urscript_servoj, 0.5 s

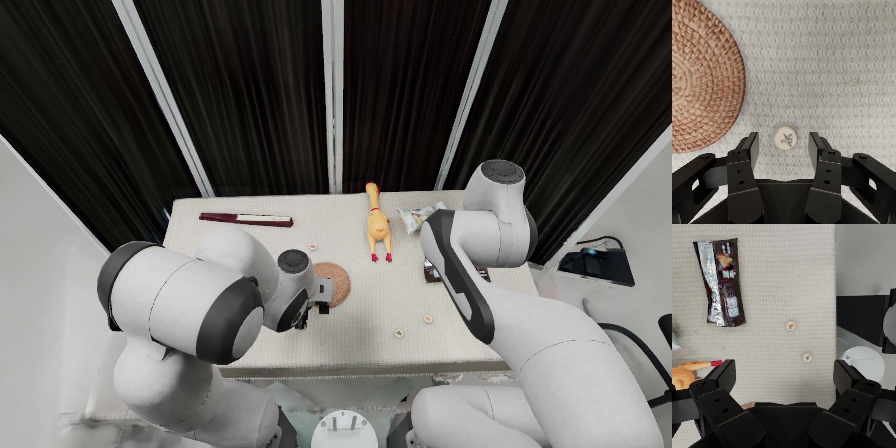R joints 1 -41 0 -153 -1 112 46, 331 -253 309, 0 -2 -100, -100 1 0, 85. L joints -10 0 -12 -169 2 169 20, 299 123 38, 0 0 -100, -100 0 0, 45. Camera -120 8 1130, 56 3 -83, 4 -100 -1
servoj([0.0126, -0.7118, -0.0058, -2.6709, -0.0179, 1.9605, 0.7991]) # right
rq_move(0) # right
servoj([-0.1743, 0.0075, -0.2159, -2.9501, 0.0268, 2.9576, 0.3563]) # left
rq_move(120) # left

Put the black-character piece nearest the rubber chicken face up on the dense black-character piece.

servoj([-0.1713, 0.0330, -0.2035, -2.9516, 0.0876, 2.9820, 0.3126]) # left
rq_move(119) # left
